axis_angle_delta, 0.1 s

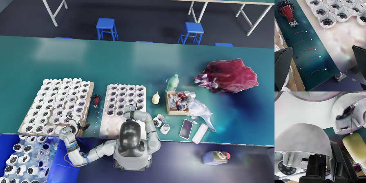R 325 -43 76, 29 -48 -83, 95 5 30, 5. L 164 342 209, 71 -40 -59, -45 -89 6, 82. Camera -192 -15 1181, 54 0 -84, 3 -100 3

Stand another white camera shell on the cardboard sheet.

right position: 0.5 -0.2 -0.7; rotation: -0.66 -0.75 -0.08 0.9; gripper: 0.0
left position: 0.0 0.0 0.0
